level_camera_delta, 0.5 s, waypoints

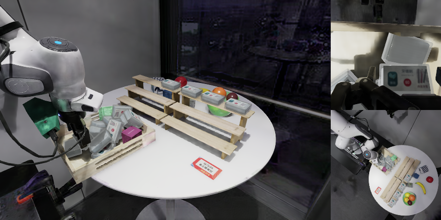R -310 395 513, -21 95 22, -67 -31 68, 83. Camera 453, -1 49 87, 100 1 0

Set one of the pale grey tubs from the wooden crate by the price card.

R495527510500500500500
